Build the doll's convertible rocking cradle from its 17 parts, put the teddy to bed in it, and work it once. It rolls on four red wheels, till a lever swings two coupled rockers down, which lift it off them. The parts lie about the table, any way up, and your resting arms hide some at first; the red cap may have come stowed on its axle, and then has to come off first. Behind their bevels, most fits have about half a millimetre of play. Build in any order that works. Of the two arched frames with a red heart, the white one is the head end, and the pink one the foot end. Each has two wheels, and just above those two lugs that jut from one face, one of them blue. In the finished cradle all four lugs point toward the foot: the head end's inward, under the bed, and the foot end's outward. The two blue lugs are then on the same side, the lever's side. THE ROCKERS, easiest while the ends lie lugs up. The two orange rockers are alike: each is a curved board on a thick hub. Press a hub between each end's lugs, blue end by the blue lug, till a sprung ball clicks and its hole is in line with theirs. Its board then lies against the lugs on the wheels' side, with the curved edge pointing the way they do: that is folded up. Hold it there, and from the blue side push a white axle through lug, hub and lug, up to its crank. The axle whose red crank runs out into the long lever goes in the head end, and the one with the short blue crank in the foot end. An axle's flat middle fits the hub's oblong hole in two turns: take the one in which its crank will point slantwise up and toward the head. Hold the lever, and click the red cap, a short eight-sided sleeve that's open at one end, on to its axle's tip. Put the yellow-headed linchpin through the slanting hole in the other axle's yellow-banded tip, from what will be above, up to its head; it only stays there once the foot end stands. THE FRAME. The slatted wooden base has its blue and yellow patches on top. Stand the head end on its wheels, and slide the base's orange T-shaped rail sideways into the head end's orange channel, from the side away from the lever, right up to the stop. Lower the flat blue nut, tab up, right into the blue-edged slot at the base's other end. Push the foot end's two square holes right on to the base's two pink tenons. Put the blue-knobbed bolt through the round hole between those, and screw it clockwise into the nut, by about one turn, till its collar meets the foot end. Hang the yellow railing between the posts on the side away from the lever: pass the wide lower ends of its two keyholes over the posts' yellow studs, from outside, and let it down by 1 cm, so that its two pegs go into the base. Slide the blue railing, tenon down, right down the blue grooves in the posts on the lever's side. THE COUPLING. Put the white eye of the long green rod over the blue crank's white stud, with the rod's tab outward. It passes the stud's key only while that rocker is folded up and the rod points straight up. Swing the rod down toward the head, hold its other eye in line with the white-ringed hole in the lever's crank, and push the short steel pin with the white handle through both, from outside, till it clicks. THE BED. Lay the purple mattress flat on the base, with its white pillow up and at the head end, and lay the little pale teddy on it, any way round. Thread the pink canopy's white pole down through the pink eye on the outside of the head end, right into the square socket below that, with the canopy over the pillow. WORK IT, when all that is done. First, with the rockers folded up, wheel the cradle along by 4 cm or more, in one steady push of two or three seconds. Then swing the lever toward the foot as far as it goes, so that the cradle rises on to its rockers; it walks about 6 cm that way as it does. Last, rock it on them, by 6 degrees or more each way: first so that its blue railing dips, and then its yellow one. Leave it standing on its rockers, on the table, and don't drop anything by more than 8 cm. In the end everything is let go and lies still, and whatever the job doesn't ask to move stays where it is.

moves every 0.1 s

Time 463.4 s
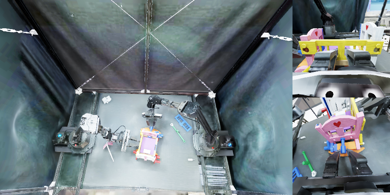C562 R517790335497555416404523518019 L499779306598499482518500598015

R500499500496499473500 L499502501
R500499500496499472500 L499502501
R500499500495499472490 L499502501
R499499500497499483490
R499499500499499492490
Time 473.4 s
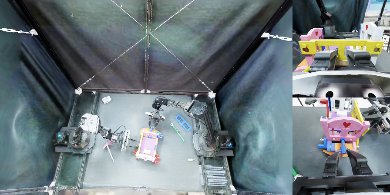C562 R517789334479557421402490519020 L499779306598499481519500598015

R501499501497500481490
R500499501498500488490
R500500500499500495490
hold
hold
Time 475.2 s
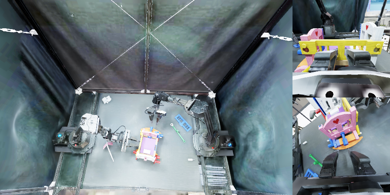C562 R522785342487563424414531540030 L499779306598499481519500598015

R538492511508540458500
R538493511509542459500
R539494511509544462500
R540495510509545463500
R540497509509547466500
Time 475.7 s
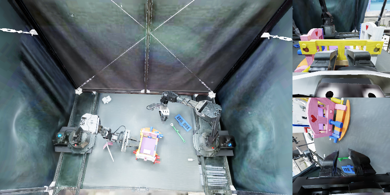C562 R539782346489581442500558581030 L499779306598499481519500598015

R540498509510549467500
R541499509510550469500
R541500508510551471500
R541501508511552474500
R541501508512553476500
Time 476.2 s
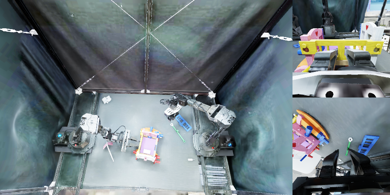C562 R556782349492593463582527550030 L499779306598499481519500598015

R541503508512554478500
R541504508512555480500
R541506508512555483500
R541507508513556485500
R541508508513556488500
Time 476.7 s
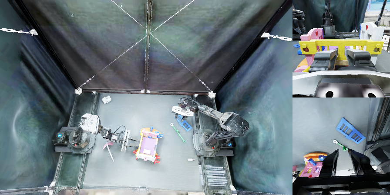C562 R571782352496599485594499466030 L499779306598499481519500598015

R541508508514556491500
R534513507511544494500
R526519505508531495500
R516521503504515497500
R510519501502505498500
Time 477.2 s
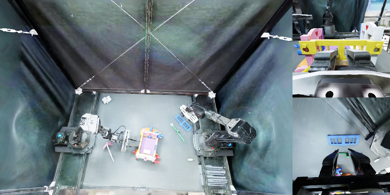C562 R581787354498600500563501422030 L499779306598499481519500598015

R507513501
R507510500
R507508500500501497500
R507508500499501497500
R507507500
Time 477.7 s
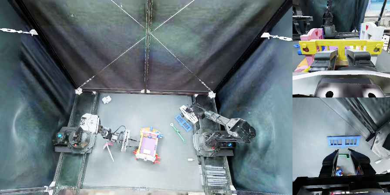C562 R581789354499600500562501422030 L499779306598499481519500598015

R505505500
R503503500
R502502500
hold
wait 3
R499509500501500500496
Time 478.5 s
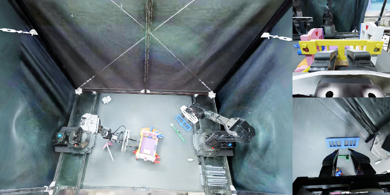C562 R583790354500600500562500421029 L499779306598499481519500598015

R500519500
R499526499
R499528499
R499519499
R499511499
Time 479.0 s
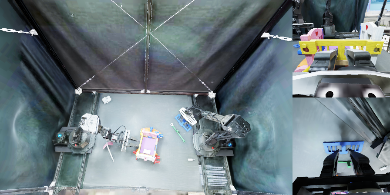C562 R583799354500600501562501421027 L499779306598499481519500598015

R499504498
R499502498
R499501498
R499500498
R498500498
R499500498
R499500498
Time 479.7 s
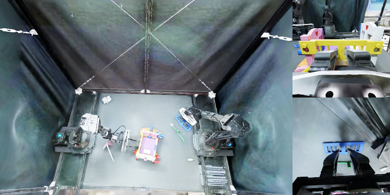C562 R583800354500600501562501421027 L499779306598499481519500598015

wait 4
R500501500
R500503500
R499505501
R500506500
R500506500
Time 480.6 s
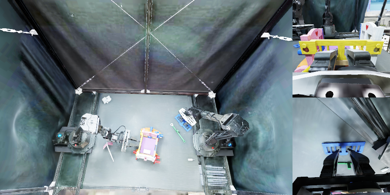C562 R582801354500600501562501421027 L499779306598499481519500598015

R501505500
R500506500
R501506499
R500504499
hold
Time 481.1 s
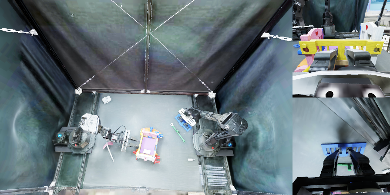C562 R582803354500600501562501421027 L499779306598499481519500598015

hold
hold
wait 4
R500500501500500500473
R500500501500500500473
R500500501500500500485
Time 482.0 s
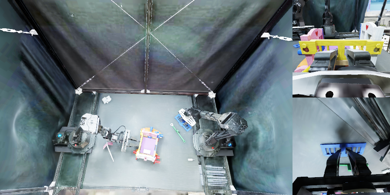C562 R583803354500600501562501421015 L499779306598499481519500598015

R500499501500500500485
R500500500500499500485
R500489500
R500477500
R492463502502496503490
R483453505504492506490
R466450503508483510490
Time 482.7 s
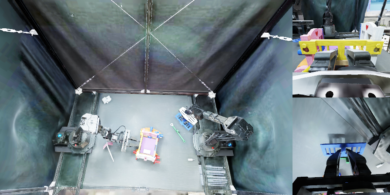C562 R580792353497600502566503425015 L499779306598499481519500598015

R452450501511475514490
R446449495512471516490
R447448490512471517490
R448451482512470518490
R447454477512468520490
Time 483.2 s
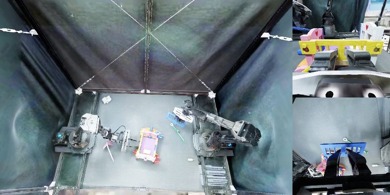C562 R562776349476597510586526457015 L499779306598499481519500598015

R445460471511465522490
R443464468510464523490
R443466464512464525490
R444466461514464528490
R446462459518465530490
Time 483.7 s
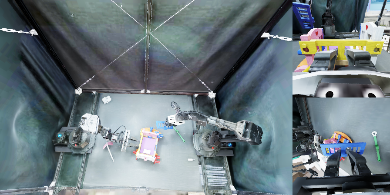C562 R537762333439579500577560521015 L499779306598499481519500598015

R450461459520467530490
R457462462524472530490
R462462466526477529490
R469464469526490527490
R474464470523500526490
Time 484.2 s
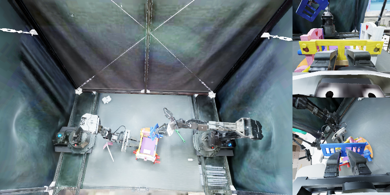C562 R519748317413549498535565568015 L499779306598499481519500598015

R486472476524502521490
R496483487519502512490
R503489494520505508490
R506498496524507507490
R507504491530505508490
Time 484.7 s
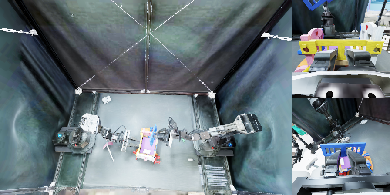C562 R518743311406530516528541587015 L499779306598499481519500598015

R508517489533504508490
R508526489535503509490
R510522477531497513490
R512515466527491517490
R509513473517491513490
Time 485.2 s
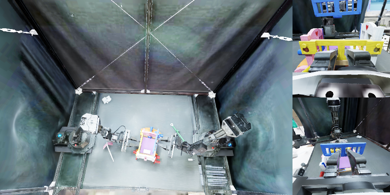C562 R522754303403506522523504597015 L499779306598499481519500598015

R505514484508494508490
R502512495503498503490
R501508498
R501503498
R501501498
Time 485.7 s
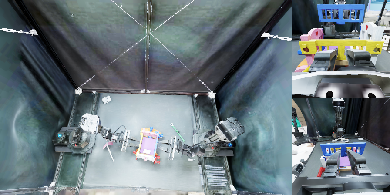C562 R523758301402501520520500598016 L499779306598499481519500598015

hold
R501499499
R501498499
R500498499
hold
hold
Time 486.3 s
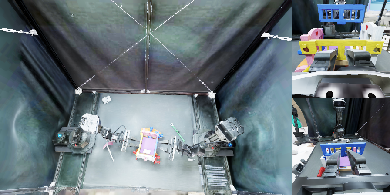C562 R523758301402501520520500598016 L499779306598499481519500598015

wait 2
R502500499
R503502499
R503503499
R502503500
R501502501
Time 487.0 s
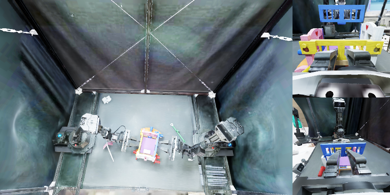C562 R524758300402500519519500598016 L499779306598499481519500598015

R500502500
R500502501
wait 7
R501501500500499499490
hold
R500501501
R500501501
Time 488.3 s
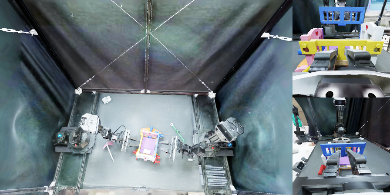C562 R524759300402501518518499598016 L499779306598499481519500598015

R500503501
R500505501
R500505501
R500505501
R500504501
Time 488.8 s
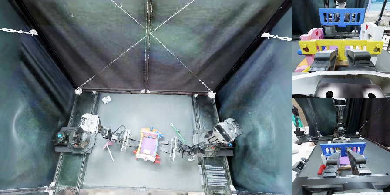C562 R524761300402501518518500598016 L499779306598499481519500598015

R500505500
R500506500
R500507500
R500505501
R501503500
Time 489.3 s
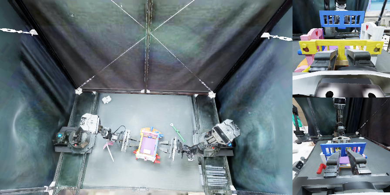C562 R524762300402501519519500598016 L499779306598499481519500598015

hold
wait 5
R500502500
R500504500
R500504501
R500504501
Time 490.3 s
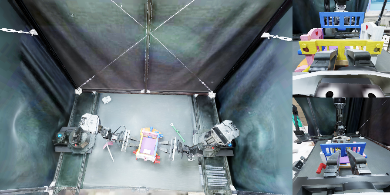C562 R524763300402501518518500598016 L499779306598499481519500598015

R499504501
R500504500
R500503500
R500504501
R500503501
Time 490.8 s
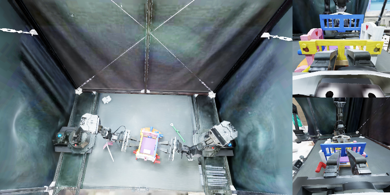C562 R524765301402501518518500598016 L499779306598499481519500598015

R500504500
R500505500
R500503501
hold
hold
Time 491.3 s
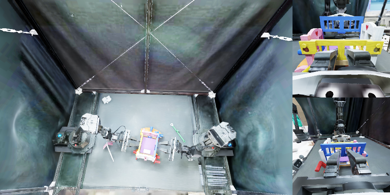C562 R524766300402501518518500598016 L499779306598499481519500598015

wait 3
R499506500
R499510500
R500509500
R500509500
R500510500
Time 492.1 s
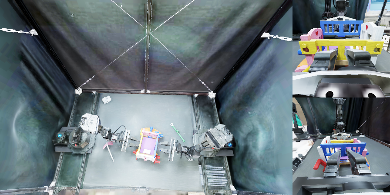C562 R524770301402501518518500598015 L499779306598499481519500598015

R500509500
R500508499
R500508499
R499509499
R499508499
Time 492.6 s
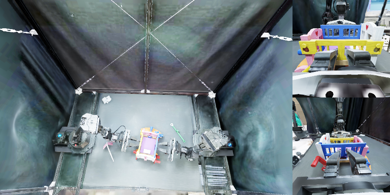C562 R524774301402501518518500598015 L499779306598499482518500598015

R499507499
R499506499
R499505499
R499505499
R499505499
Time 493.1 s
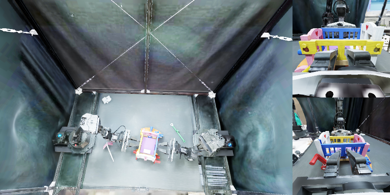C562 R524776301402501518518499598016 L499779306598499482518500598015

R499505499
R499505499
R499504498
R499504499
R499504499
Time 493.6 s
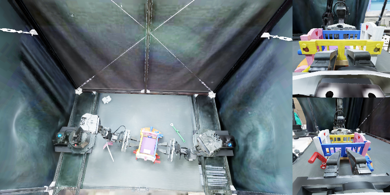C562 R524778301402501518518500598016 L499779306598499482518500598015

R499505498
R499505499
R499505499
R500504499
R499502499
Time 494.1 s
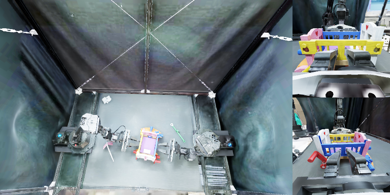C562 R524779301402500518518500598016 L499779306598499482518500598015

R499501499
R499502499
R499502499
hold
hold
R500502499
R500502499
R500502499
R499502499
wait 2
L498500499500499500490
L497501499500498500490
L495501497499495500490
L493500496500492500490
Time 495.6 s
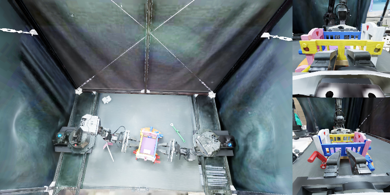C562 R524779301402500518518500598016 L498779306599499485515500599015

L490501495500490501490
L487502496499488501490
R501501502 L486501495499488501490
R502501503 L485501496499488501490
R503501503 L484502496500488501490
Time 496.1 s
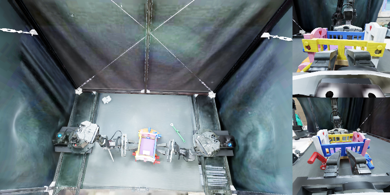C562 R522779300402500518518501598016 L496779304600499500500501600016

R504501503 L484502496500488501490
R506501501 L485502494500490501490
R508501502 L485502494500491501490
R507501503501499500490 L486502494501493501490
R505500503501497500490 L494496494500495499500
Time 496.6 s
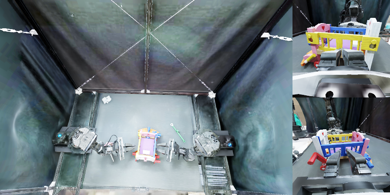C562 R522779301402500518518501598016 L491782302599502516484500599000

R502500505501494500490 L498494497500497498500
R499500506500492500490 L500493497
R500500500500500500490 L500500500500500500500
R500500500500500500490 L500500500
R501501497 L500497500
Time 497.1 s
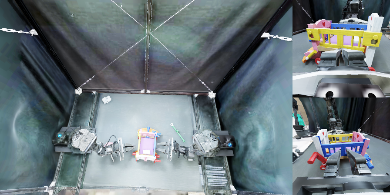C562 R522779301401499514514500599016 L490784303598505519481500598000

L501493500
L501493499
L501492499500500497500
L501492499500500497500
R501501502 L501493499
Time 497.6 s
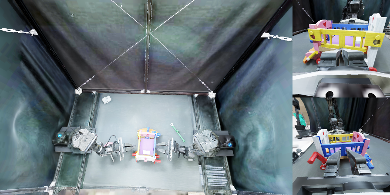C562 R522779301401499513513500599016 L490784303598505519481500598000

L501494499
L501496499
L501496499
L501497499
hold
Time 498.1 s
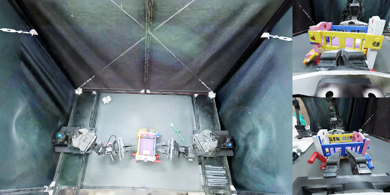C562 R522779301401499513513500599016 L490782303598503519481500598000

hold
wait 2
L495497497500500499526
L491494496500500498526
L491496495500501499519
R500500502500499500490 L491496496500501499500
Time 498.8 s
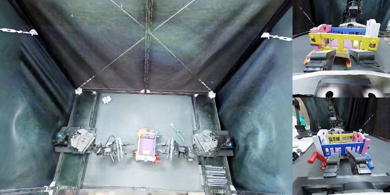C562 R522779301401499512512500599016 L488781302598501518482500598026

R499500502500498500490 L490496497
R499500502 L490495497499501498500
R498500502500496500490 L490496496
R497500501500494500490 L491497497
R497500502500493500490 L491497497
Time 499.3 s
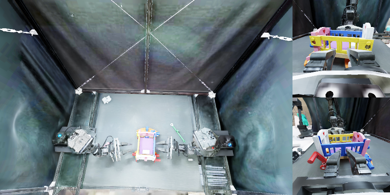C562 R521779302400499509509500600016 L485778301598499518482500598026

R497500501500494500490 L492498497500501499500
R496500501500493501490 L495499498
R496501501500492501490 L497501500
R496500501501492501490 L498503500
R496501501501493500490 L498503500
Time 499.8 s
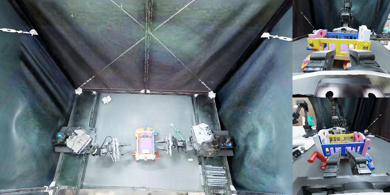C562 R519779304400498499499500600015 L483777300599498517483501599026

R497501499501493500490 L498503500
R496500498501493500490 L498504501
R496500499501493500490 L499503500
R495501500501493500490 L499503500
R495500498501494500490 L499502500
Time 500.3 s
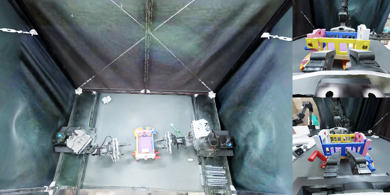C562 R519779306400498491491500600015 L483777300599498517483501599026

R495501497501494500490
R495501497501494500490
R494501497501494500490
R495501498501496500490
R496501498501496500490
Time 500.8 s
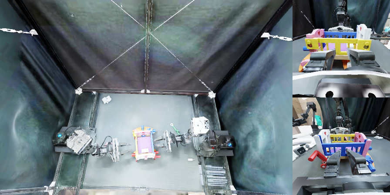C562 R517779306401498485485500599015 L483777300599498517483501599026

R495501498501496500490
R496501498501497500490
R497501497
R497501497
R497501496
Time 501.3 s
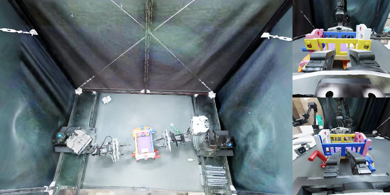C562 R517779307401498483483500599015 L483777300599498517483501599026

R497501496
R497501496
R497501497
R497501497
R497501496
R497501496
R497501496
R497501497
R497501497
R497501497501499500514 L503500502499500506500
R497501496501499500512 L506501505498501512500
R509501499501499500509 L509499508497502517500
R520496501 L510499511496502519500
R521493503503499498500 L508499508497501515500
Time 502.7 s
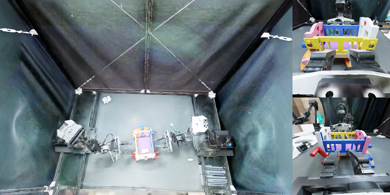C562 R520782306402501481481500598026 L485779302597520515485500599026

R515489506506499495500 L506499505498501510500
R503482505508499492500 L506497500499501504500
R495479504510499491500 L506495500
R493475507512500489500 L505494500
R494472511512502488500 L505494500
